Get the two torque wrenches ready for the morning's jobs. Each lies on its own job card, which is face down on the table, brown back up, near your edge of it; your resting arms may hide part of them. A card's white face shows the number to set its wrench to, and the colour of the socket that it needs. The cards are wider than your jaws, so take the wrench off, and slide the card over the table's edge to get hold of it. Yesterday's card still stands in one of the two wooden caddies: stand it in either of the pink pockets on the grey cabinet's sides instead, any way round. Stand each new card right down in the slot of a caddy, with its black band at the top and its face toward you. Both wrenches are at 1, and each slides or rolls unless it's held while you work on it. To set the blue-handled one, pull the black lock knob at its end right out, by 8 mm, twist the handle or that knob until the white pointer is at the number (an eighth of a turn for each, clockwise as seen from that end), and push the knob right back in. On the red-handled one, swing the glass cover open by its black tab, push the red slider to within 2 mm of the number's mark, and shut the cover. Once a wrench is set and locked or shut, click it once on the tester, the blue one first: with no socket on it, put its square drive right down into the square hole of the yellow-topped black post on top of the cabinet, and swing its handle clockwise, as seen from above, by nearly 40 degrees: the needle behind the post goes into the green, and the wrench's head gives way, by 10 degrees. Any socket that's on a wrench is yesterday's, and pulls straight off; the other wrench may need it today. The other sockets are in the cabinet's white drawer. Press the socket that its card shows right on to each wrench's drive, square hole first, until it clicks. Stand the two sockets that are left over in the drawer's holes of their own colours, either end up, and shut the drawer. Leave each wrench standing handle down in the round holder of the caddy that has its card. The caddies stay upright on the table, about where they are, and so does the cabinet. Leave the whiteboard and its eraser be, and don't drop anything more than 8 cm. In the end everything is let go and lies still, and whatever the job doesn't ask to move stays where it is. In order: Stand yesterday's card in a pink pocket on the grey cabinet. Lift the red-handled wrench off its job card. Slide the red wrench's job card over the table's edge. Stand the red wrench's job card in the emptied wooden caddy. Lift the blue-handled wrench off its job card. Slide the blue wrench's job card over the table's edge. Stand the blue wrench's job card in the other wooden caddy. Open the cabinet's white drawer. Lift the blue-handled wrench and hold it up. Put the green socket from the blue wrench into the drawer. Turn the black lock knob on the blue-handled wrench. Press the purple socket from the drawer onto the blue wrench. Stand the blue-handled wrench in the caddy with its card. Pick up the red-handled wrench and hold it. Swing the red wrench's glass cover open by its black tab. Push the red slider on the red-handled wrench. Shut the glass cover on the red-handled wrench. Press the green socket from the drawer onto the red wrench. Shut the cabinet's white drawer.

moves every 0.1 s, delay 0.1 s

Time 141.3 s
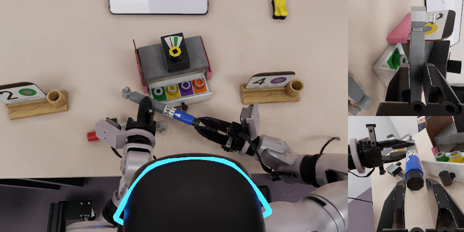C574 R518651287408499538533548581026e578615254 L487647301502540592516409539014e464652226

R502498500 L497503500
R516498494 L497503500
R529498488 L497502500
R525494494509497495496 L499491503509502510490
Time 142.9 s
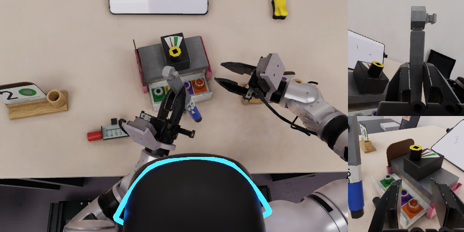C574 R529634313410514542542500591031e578604257 L506625297533465588581462455014e455649233

R502488510500504505500 L527486483529498529490
R502490506502502502500 L525493486527494530490
R501490505503501502500 L522496489527492530490
R501491505503501501500 L517502495525488531490
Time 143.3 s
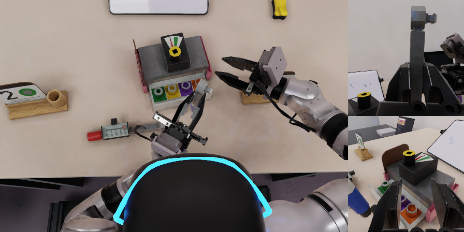C574 R530633315411512545545505589031e578604257 L515621292547452574586509450014e455649237

R501491505503501501500 L513505499524485530490
R501493504 L509508504523482530490
R501495503 L507508507522481530490
R501497502 L503507510521479529490
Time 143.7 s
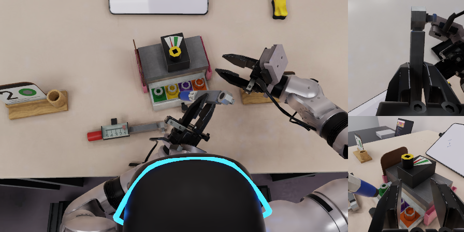C574 R530632316411510545546504589031e578604257 L519624292555452569581552472014e455648241

L500507512521478528490e507502503
L496505515520476527490e508502502
L493503517519474527490
L487502521516471527490
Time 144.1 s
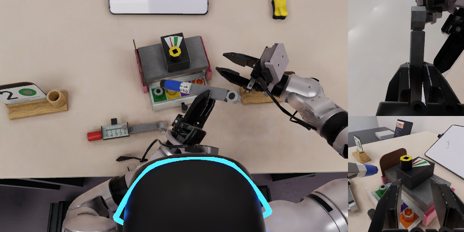C574 R530631316412510546546503589031e578603257 L519627297554455571560580505014e457648243

L483500523514470526490
L475498527508468524490
L469496531504466522490
L463494533498467516490
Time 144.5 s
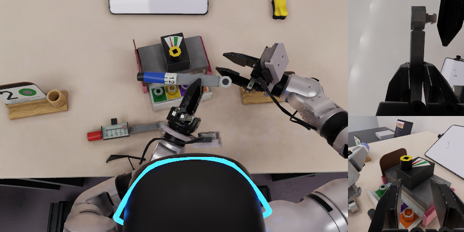C574 R530631316412510546546503589031e578603257 L512628305542462583525592529014e460648245

L460493533493468512490
L459495530489471506490
L459495527487473502490
L465501521486479499490
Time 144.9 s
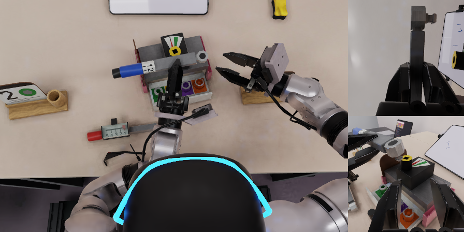C574 R530631316412510546546503589031e578603257 L501627314515478596502597522014e463647250

L470502515487483498490
L474505512488485498490
L477505510488486498490
L484501507493490499490
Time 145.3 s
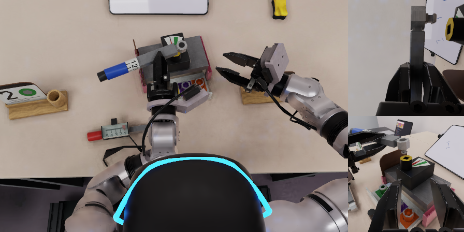C574 R530631316412510546546503589031e578603257 L492630319496497600501600503014e466646253

L490497504499495500490e499495508
L495494502502498500490e497496506
L498495501
L499496501
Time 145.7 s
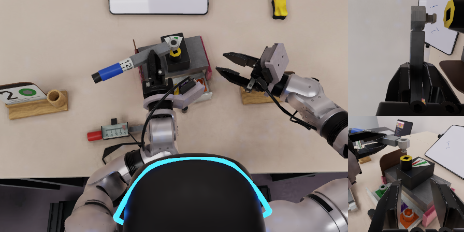C574 R530631316412510546546503589031e578603257 L489631320491502600501600498014e466645255

L499495501
L498495501
L498496501
L499497501
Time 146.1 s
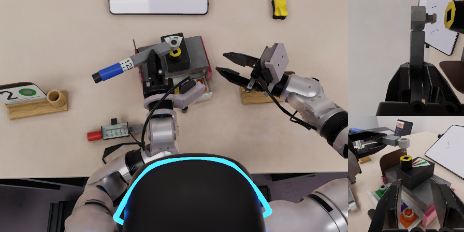C574 R530631316412510546546503589031e578603257 L489630320490501600501600499014e466645255

L499498500
hold
hold
hold
hold
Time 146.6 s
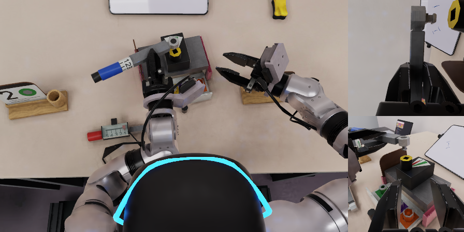C574 R530631316412510546546503589031e578603257 L489630320490501600501600500014e466645255

hold
L501504500
L502508500501499499490
L503512500
L505515500
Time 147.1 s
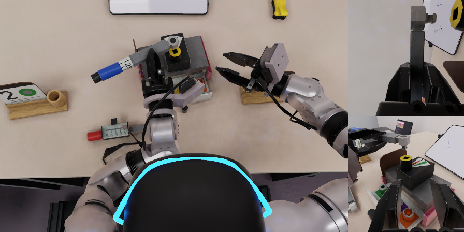C574 R530631316412510546546503589031e578603257 L489630320489498599502600502014e466645255

L503511500
L503507500e498499502
L502505500e498498503
L502504500
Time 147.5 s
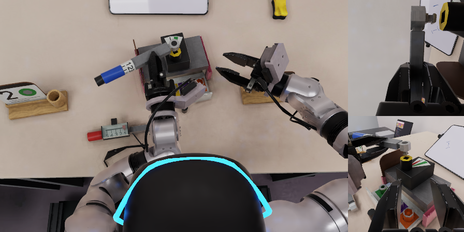C574 R530631316412510546546503589031e578603257 L490633320488498599502600502014e467645254

L502503500
L502502500
L502502500
hold
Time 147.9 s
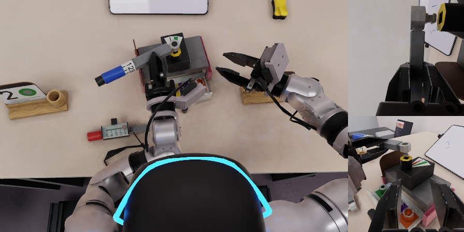C574 R530631316412510546546503589031e578603257 L490633320489499599502600501014e467645255

hold
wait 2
L500500500
L500502500
L500503500
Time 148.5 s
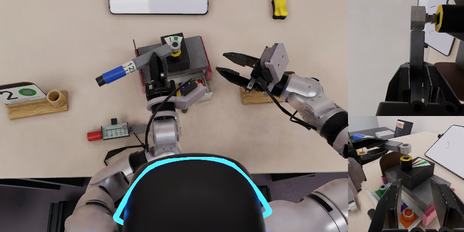C574 R530631316412510546546503589031e578603257 L490634320489499599502600501014e467645255

L500504500
L500504499
L500503499
L500503499
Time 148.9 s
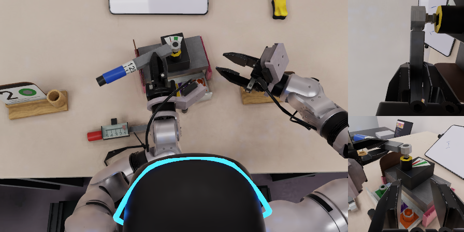C574 R530631316412510546546503589031e578603257 L490634320489499599502600501014e467645255

L499502499
L499504499
L500505500
L500506500
L500508500e498500500
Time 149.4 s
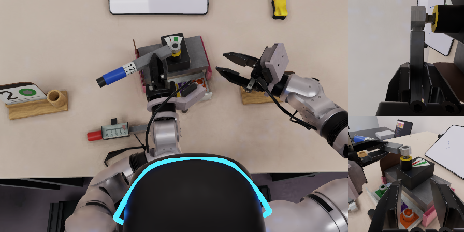C574 R530631316412510546546503589031e578603257 L490635320489499599502600501014e467645254

L500509500
L500510500
L500506500
L500504500
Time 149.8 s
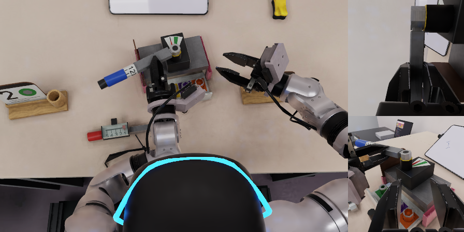C574 R530631316412510546546503589031e578603257 L490637320489499599502600502014e467646254

L500504500
L500504500
L500504500
L500504500
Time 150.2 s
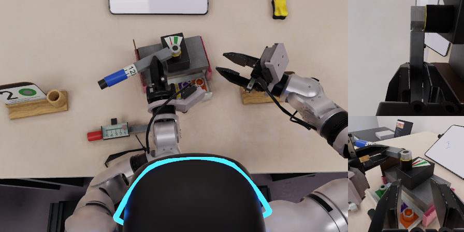C574 R530631316412510546546503589031e578603257 L490637320489498599502600502014e467646254

L500503500
L500503500
L500503500
L500503500
L499503500
L499502500
L499502500
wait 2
L499501502500506500490
L499500505500512500490
L501499507500517499490
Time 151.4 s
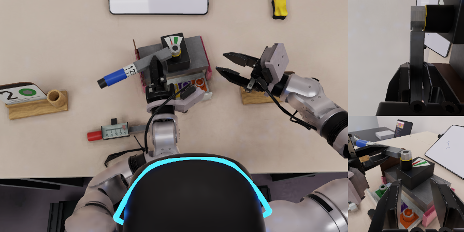C574 R530631316412510546546503589031e578603257 L490637321493497600502600503014e465646253

L501500507499518498490
L501500508499519498490
L501500508499519498490
L502500508498518499490
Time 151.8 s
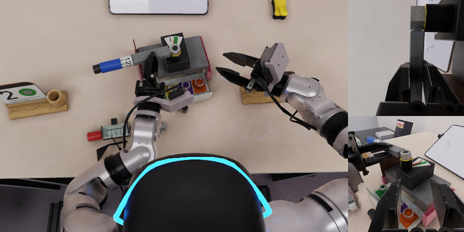C574 R530631316412510546546503589031e578603257 L489637323514497599502600503014e455644252

L502501508498518499490
L503501509498518499490
L503501509499519499490
L503501509499519499490
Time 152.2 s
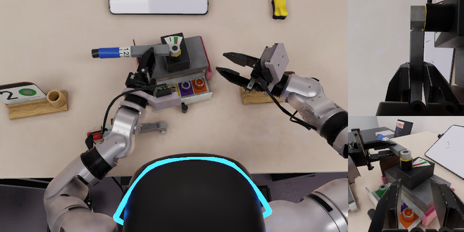C574 R530631316412510546546503589031e578603257 L488637326534497594503600502014e447639251

L504501509498519499490
L503501506498512499490
L503501504498505498490
L502501502
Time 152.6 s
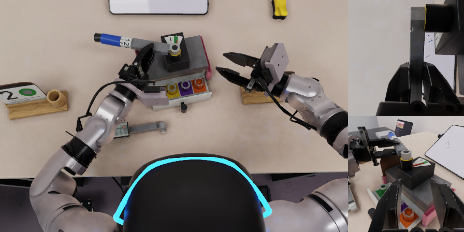C574 R530631316412510546546503589031e578603257 L488637329551497586503600502014e443634253

L502501502
L501501502
L501501502
L501501502
L502501502
L502501503498502500490
L502501504498504500490
L503501504498504500490
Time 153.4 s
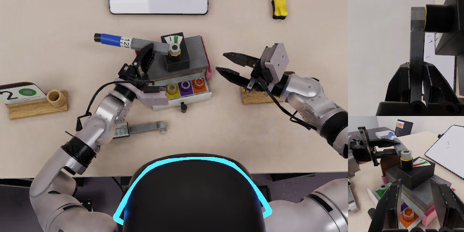C574 R530631316412510546546503589031e578603257 L488637329552496585504600502014e442634253

L503501503498502500490
L502501502
L502501502
L503501502
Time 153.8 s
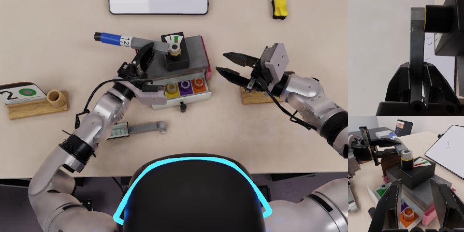C574 R530631316412510546546503589031e578603257 L488638329554497584504600502014e443634254

L503501502
L503501502
L502501502
L501501499498494500490
L501501496498487500490
L500501494498481500490
L499501492499480500490
L499500492500480501490
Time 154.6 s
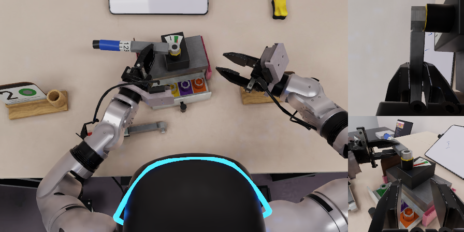C574 R530631316412510546546503589031e578603257 L488638328539497592505600501014e446638252

L500500491500480501490
L501500490500480501490
L501500490500480501490
L501500490500481501490
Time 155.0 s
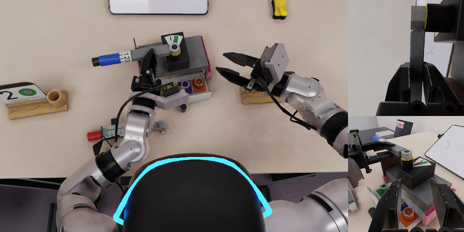C574 R530631316412510546546503589031e578603257 L488638324515498599505600501014e454643252

L500499491500480502490
L500492494501487502490
L500485496501494502490
L502476498
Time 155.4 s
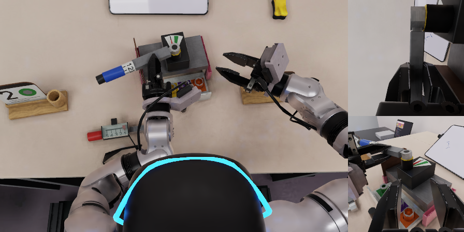C574 R530631316412510546546503589031e578603257 L489637321496500600503600500014e463645254

L502468498
L502470498506500499490
L501472498509500498490
L501481499507500499490
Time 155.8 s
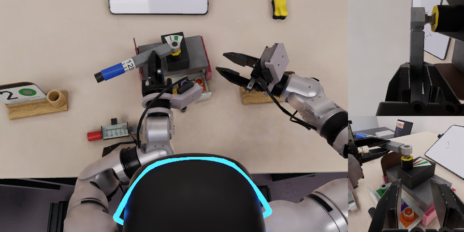C574 R530631316412510546546503589031e578603257 L490634321496505600502600495014e462643257

L501485500506501499490
L501484501506500499490
L502485501506500499490
L500490501504500500490
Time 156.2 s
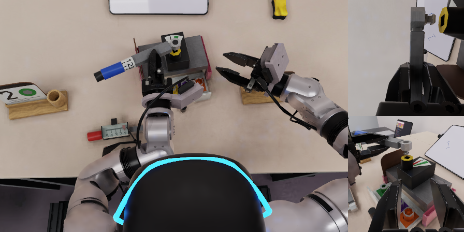C574 R530631316412510546546503589031e578603257 L490631321497502600503600498014e462642258

L499494500
L499495500
L500497500
hold
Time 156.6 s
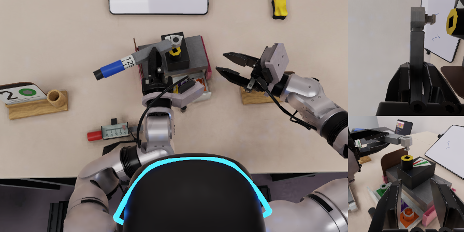C574 R530631316412510546546503589031e578603257 L490630321497500600503600500014e462642258

hold
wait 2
L497497506498503493490
L494494513496506487490
R492509498503500491500 L494495516494511481490
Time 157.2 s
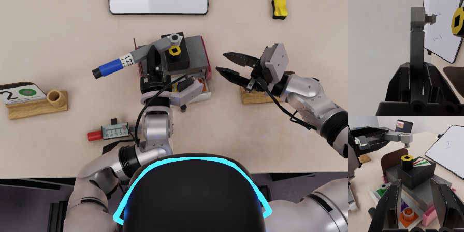C574 R530631316412510546546503589031e578603258 L489629322498500600507600500014e461642258

R485518497505499482500 L496495515493514478490
R476529496503502478500 L498496510493517475490
R473535498499507478500 L499497505493519474490
R473535497497511481500 L498494498495522471490
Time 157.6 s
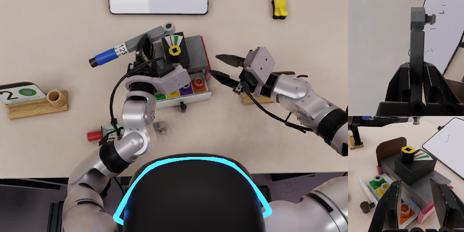C574 R525635316416523549548490587031e577602259 L487627327513506599531594490014e457641257

R477532496497514483500 L497491493497523469490
R480529496495517485500 L495487486498523466490
R481525495494518487500 L493484481499523465490
R487523496487522492500 L488484475499522464490
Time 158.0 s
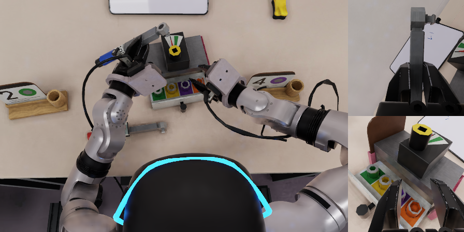C574 R515644315432540562560482578031e573603264 L485626325538500593559577475014e453644249

R491522496481525496500 L486485471499521464490
R495517495479522499500 L482488469497519463490
R497512494480518501500e489509508 L480488468496518462490
R500509494483515502500e493510505 L478490469492517462490
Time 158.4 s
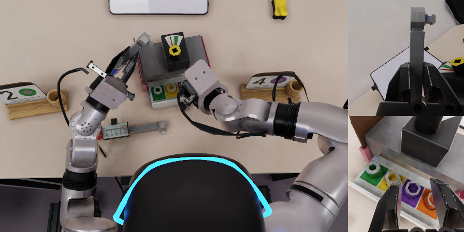C574 R511650314452556567578492562031e567605271 L480623316553483583579545459014e452647239

R498507495484514502500 L477491470490516462490
R498503497491508501500 L478494473486514463490
R498502498495503501500 L478495476482513465490
L482498479478512469490
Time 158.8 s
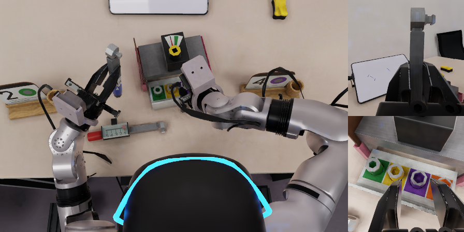C574 R510652312460566564586503551031e565607272 L471621307553470579583502445014e452649231

Re501509498 L485501480475512472490
Re501511497 L489505481472509478490
R499498500 L492507481471508483490
R499496502 L498506481476507489490
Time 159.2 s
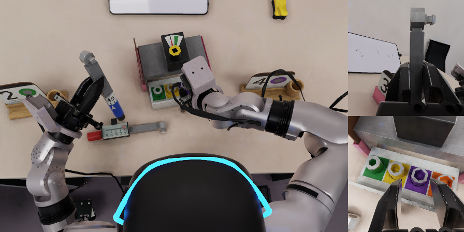C574 R510653312460567562586505550031e565609271 L465622301551478583574461445014e448646226

L501505482480506493490e481485487
L503504484483505496490e483485488
Re500511497 L503503485485505497490
Re500510498 L504501489491504496490
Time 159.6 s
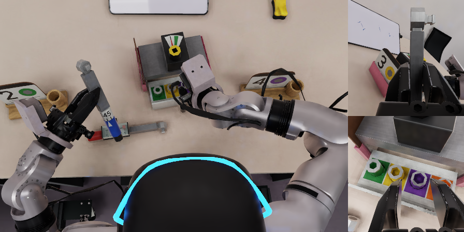C574 R510652312460567563586504551031e565610271 L463623296553496585570445454014e442642223

L504500492495503497490
R500498502 L503500495498503497490
L503500496499503497490
L502501497499502498490
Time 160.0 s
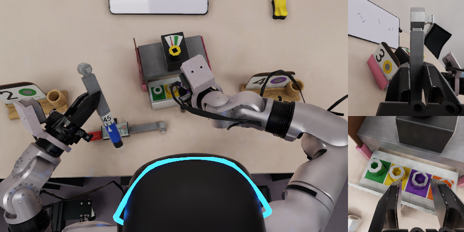C574 R510652312460566563586504551031e565611271 L464623294554499584568442456014e441641222

L502501497499502498490
L502500497
L501499498
hold
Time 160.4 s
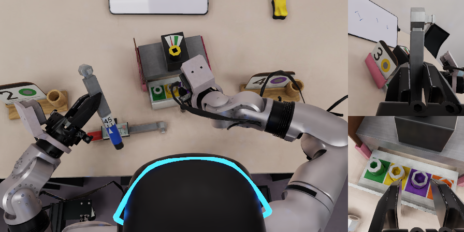C574 R510652312460566563586504551031e565612271 L464623293555499583567441455014e441640221

hold
hold
R501501501498506499500
R501503502496511498500
R501504502493515498500
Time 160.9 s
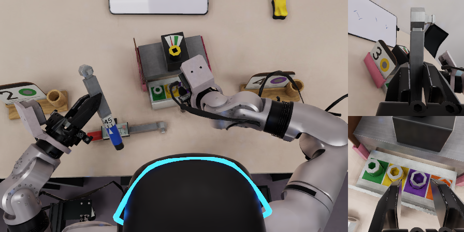C574 R510653312463567564588503548031e564613271 L464623293556499583566440455014e441640221

R502503504493516498500
R504503504493516498500
R505501506494516498500
R505498506497511498500
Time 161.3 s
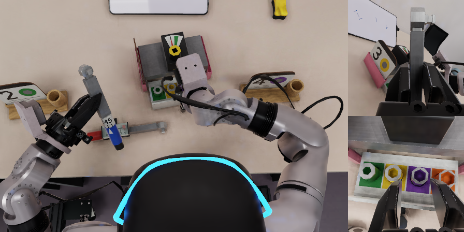C574 R509655313477574564595504531031e558620272 L464623293556499583566440455014e441640221

R504498503499505499500
R503498501
hold
hold
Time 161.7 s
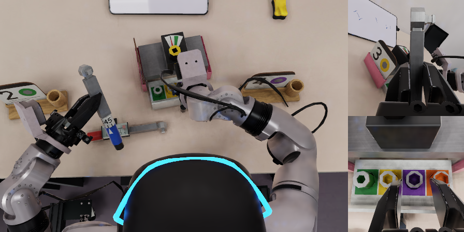C574 R510654314482575564597503523031e555623272 L464623293556499583566440455014e441640221

R499500498
hold
hold
hold
hold
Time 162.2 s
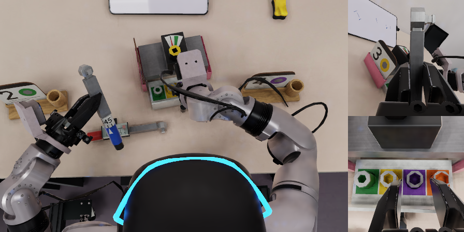C574 R510654314482575564597503524031e555624272 L464623293556499583566440455014e441640221

R499503501
R499506502
R500506503
R500506504e493511496
R499506504e492514496
R500503505
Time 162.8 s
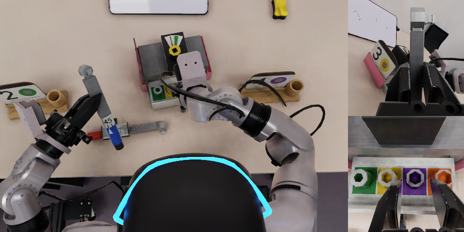C574 R509657314481576563597504524031e555625271 L464623293556499583566440455014e441640221

R503502508
R501505506
R499505504
R499506503e492510496
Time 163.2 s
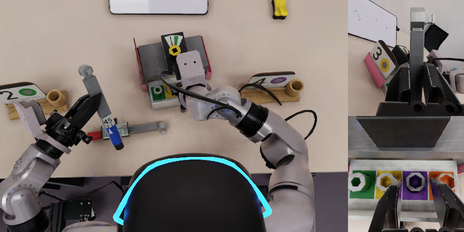C574 R509658316482575563597503524031e553627270 L464623293556499583566440455014e441640221

R499507503e491512495
R501504504
R502500505
R500500502
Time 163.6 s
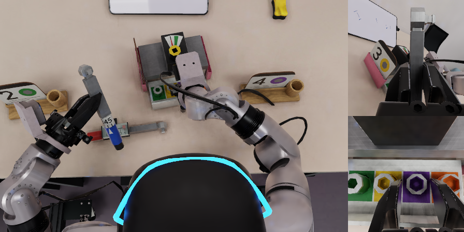C574 R509660316482575563597503524031e551630269 L464623293556499583566440455014e441640221

hold
hold
hold
hold
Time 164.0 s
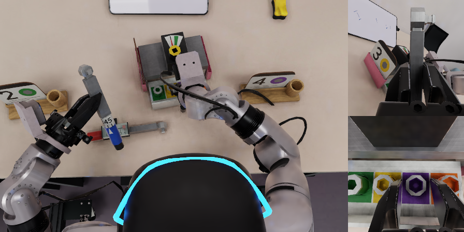C574 R509660317482575564597503524031e551630269 L464623293556499583566440455014e441640221

hold
hold
R500500500500500500470
R500500500500500500470
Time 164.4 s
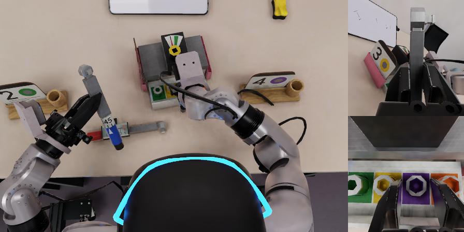C574 R509660317482575564597503524026e551630269 L464623293556499583566440455014e441640221

R500500500500500500479
R500500500500500500479
R500500500500500500479
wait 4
R500490500501498500490
R499480500501496501490
R498476500504490502490
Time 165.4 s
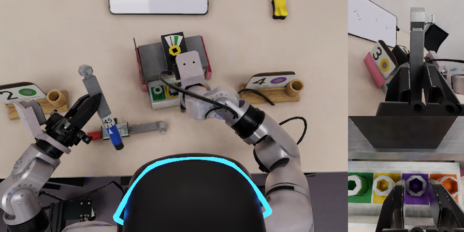C574 R509658317482575564597503525022e551630269 L464623293556499583566440455014e441640221

R498479499507485503490e512497497
R497481499509482504490e515499494
R497481500511481504490
R497475498514481506490
